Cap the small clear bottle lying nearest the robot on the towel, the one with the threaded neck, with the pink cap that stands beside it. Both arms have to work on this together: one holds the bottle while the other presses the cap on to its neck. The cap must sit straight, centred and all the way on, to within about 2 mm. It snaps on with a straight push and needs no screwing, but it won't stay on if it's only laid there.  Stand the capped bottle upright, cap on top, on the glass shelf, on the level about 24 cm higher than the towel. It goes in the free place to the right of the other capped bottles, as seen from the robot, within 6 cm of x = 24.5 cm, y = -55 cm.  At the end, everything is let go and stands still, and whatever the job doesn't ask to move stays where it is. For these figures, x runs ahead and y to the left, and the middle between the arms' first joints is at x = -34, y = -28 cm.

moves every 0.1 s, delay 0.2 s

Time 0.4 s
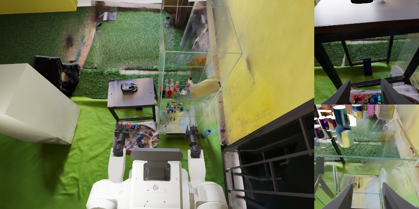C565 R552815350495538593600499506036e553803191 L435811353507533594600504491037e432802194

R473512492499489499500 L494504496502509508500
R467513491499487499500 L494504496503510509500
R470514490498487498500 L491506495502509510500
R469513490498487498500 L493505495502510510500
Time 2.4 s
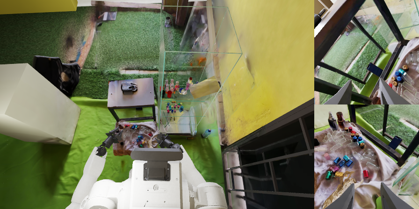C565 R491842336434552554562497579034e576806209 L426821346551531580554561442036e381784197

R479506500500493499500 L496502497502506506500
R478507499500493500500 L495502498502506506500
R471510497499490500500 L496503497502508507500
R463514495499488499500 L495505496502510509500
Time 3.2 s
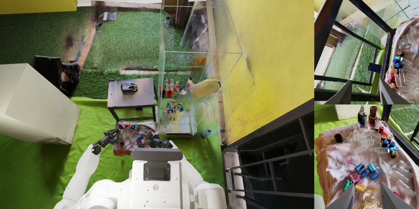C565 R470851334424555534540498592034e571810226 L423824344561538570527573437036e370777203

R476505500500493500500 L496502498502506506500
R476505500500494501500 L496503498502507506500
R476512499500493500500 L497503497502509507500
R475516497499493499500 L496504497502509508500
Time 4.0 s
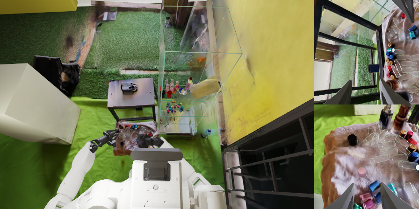C565 R453862332421558519523500597034e563812238 L420828342567546559500579439036e363772207

R489507497500498501500 L498500499501504504500
R489504498 L499500499501503503500
R491503499 L499501499501503502500
R492504499 L500501499501503502500
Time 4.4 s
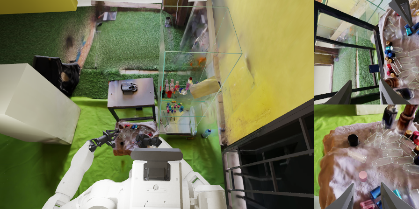C565 R450865333420558517521501598034e560812240 L419828341568548556493580441036e361770209

R492504499 L500501499501503503500
R493504498 L499499500501503503500
R494501498
R495499498
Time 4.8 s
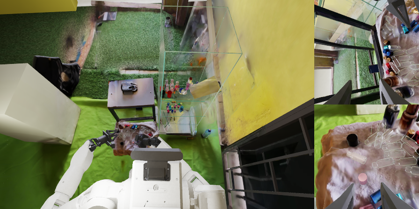C565 R448868333420558516521501598034e558812241 L418829341568549554488580442036e360769210

R496498498
R496498499
R497499499
R498499499
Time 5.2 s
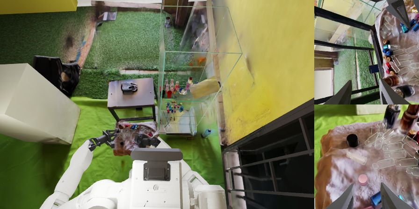C565 R447868333420558516521501598034e558812241 L418829341568550553486581442036e360769210

R498499498
R498499498
R498499498
R499500498
R499500498
hold
R496503499 L501501499501501501500
R493506498 L500501499501503502500
R488511498 L501501499501506505500
R487512498 L500502499502508507500
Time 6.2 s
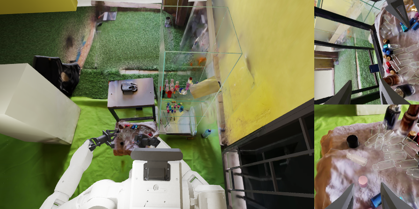C565 R447869333420557517520500598034e557812242 L418829341568550553485581443036e360769211

R489509500 L499500501502507506500
R491508501 L500500500502507506500
R493507502 L500501499502508507500
R495507501 L500501499502507506500
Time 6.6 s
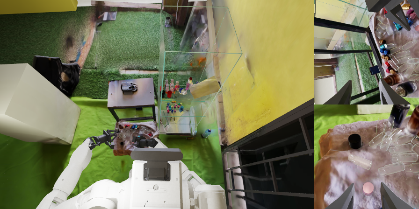C565 R442873332420557516520501598034e553812242 L418830340569555548473580447036e357767213

R495506500 L500500500502508507500e487487513
R496507501 L501501499503509508500e485484515
R497505501 L499500500502508507500
R498503501 L498499501502508507500
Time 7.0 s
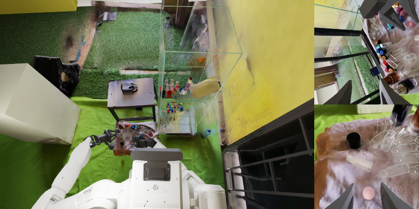C565 R441876332420557516520500598034e551812243 L419831339568559543462579452036e355765216

R499502501 L500500500503510508500
R499501501500499500466 L501502498503512510500e487483518
R499500501500500500466 L501501499503511509500e485479520
R499499501500500500481 L498497503503508507500
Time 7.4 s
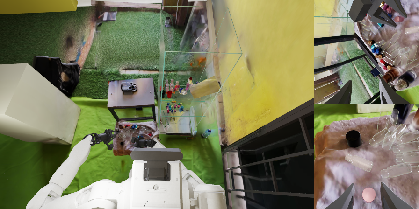C565 R440878332420557516520500598027e550812244 L418832338566567535445574462036e351759222

R499499500500500500486 L497496505503505505500
R500500500500500500486 L500498502501502502500
R500500500500500500486 Le496494505
L502500498e497494504
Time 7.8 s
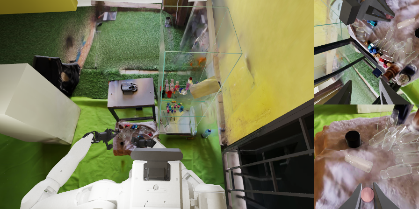C565 R440878332420557516520500598015e550812244 L417832339563571531435570471036e347754227

hold
L500498502
L501499502
L501499501
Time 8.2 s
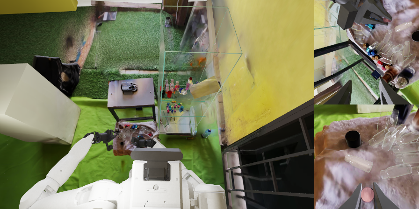C565 R440878332420557516520500598015e550812244 L418833338563572530434569471036e346753228

L500498501
hold
L501499501
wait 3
R500496500 L501500501501501500500
R500493500 L502501501501503502500
R503484500 L502504500502507506500
R506477500500501499490 L503506500503510508500e494492516
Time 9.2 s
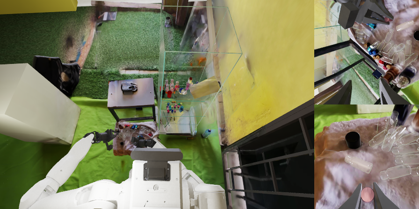C565 R439877333419557516520500598015e550812244 L418832338563572530434570473036e346753229

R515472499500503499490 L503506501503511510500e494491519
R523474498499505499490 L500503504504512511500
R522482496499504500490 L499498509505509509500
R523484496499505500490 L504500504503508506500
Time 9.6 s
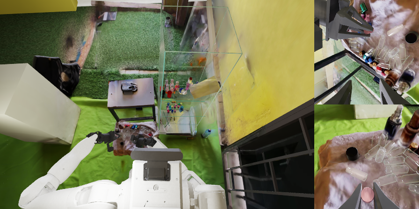C565 R441865334420556519523499597015e553812242 L419837336558578523423562484036e345752233

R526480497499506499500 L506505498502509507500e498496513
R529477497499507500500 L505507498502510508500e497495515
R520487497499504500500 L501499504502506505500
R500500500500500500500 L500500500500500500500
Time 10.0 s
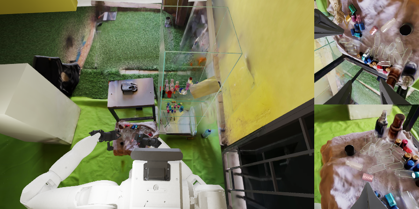C565 R449858334421557524528499596000e559812236 L421838337553582520416555496036e345752236

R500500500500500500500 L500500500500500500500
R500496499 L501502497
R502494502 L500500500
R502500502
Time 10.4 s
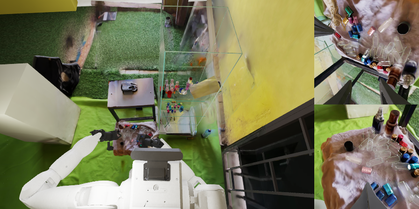C565 R453855333422557527532499595000e562812233 L421839336551584518414551500036e345751239

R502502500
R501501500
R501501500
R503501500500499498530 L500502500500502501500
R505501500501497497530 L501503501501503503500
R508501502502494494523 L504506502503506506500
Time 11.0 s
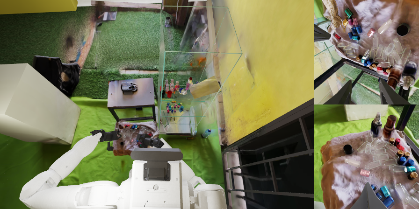C565 R454853333422557527532498595004e562812233 L421839336550585518414551501036e345751239

R512500504504491490505 L507511500503510508500e502504512
R516498508505489487500 L510514500503512510500e503507516
R518497509506487486500 L508512505505514512500
R519497511506487486500 L507510510506515513500
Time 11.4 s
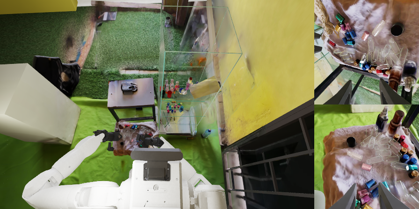C565 R456854332425563521521493597029e567811239 L422844335544589515410543511036e346754241

R519498511506487486500 L512511508505514511500
R519498510506487486500 L512515503504514511500e506508521
R519497509506487486500 L511516502504514512500e504503523
R519497510506487485500 L508514506506516514500e504503524
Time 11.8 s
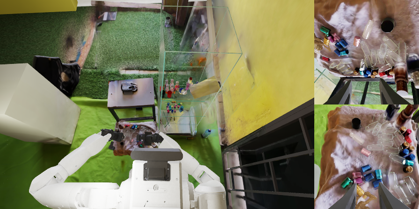C565 R461854334436576512499484599029e575808252 L426849336531594514409525533036e349759246

R519497511506487485500 L504512513508517516500
R517496511506488486500 L506515510506514512500
R516496511506489488500 L511517503503509506500e507506517
R512497509504493492500 L507516496500504503500e501498514
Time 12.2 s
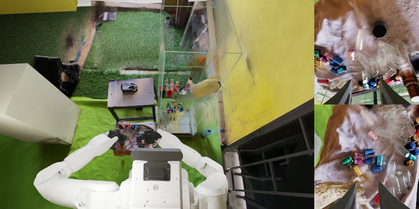C565 R468854335451587506476480595029e581803266 L427855337516597516415505553036e351761253

R509498507503495494500 L500511500501502502500
R507499503502495495500 L495505509503500502500
R506499501501495495500 L496507505
R506498503502497496500 L500509498e499496508
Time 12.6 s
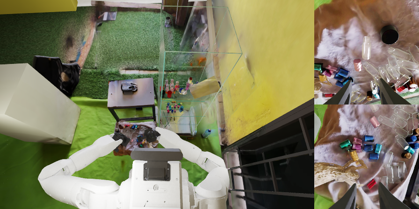C565 R472853337461592506464479591029e583800274 L431862334513598515419502558036e353763257

R506498504502497497500 L501510496e498494510
R505500502501498498500 L500504500
R505501501501498497500 L498500508
R504500502501497497500 L497503505
